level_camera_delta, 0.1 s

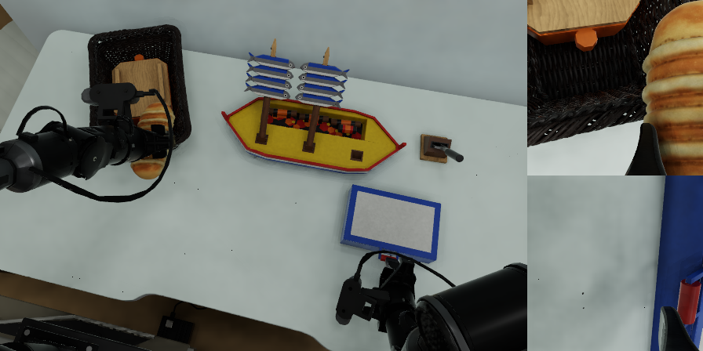R 228 761 112, 16 72 68, 16 -70 70, 27. L -202 659 330, 19 83 52, 98 -18 -6, 55. Camera 823, 0 93 37, 100 0 0

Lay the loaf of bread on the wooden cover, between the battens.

R500500500500500500501 L487500539498495506490
